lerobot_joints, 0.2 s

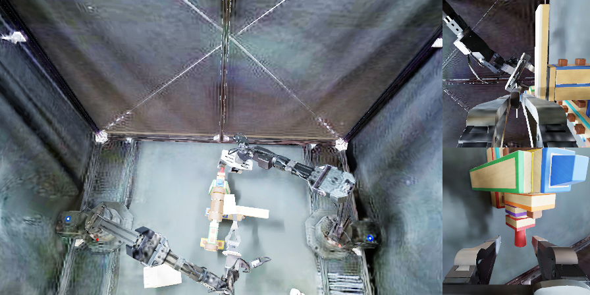R joints -36 19 7 23 40 47, 253 -20 92, 5 49 -87, 12 86 49, 47. L joints -23 51 -27 84 103 -24, -7 -60 166, 98 -18 0, 1 3 -100, 10. Camera -220 6 1246, 44 0 -90, 3 -100 2
{"right_j1.pos": -36.4, "right_j2.pos": 18.6, "right_j3.pos": 6.9, "right_j4.pos": 23.0, "right_j5.pos": 39.7, "right_j6.pos": 47.2, "right_grip.pos": 77, "left_j1.pos": -23.4, "left_j2.pos": 51.1, "left_j3.pos": -26.8, "left_j4.pos": 83.8, "left_j5.pos": 102.8, "left_j6.pos": -23.5, "left_grip.pos": 17}

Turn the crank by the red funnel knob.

{"right_j1.pos": -35.8, "right_j2.pos": 18.4, "right_j3.pos": 6.9, "right_j4.pos": 23.4, "right_j5.pos": 38.7, "right_j6.pos": 46.1, "right_grip.pos": 79, "left_j1.pos": -23.5, "left_j2.pos": 50.2, "left_j3.pos": -27.1, "left_j4.pos": 83.8, "left_j5.pos": 102.4, "left_j6.pos": -24.0, "left_grip.pos": 0}
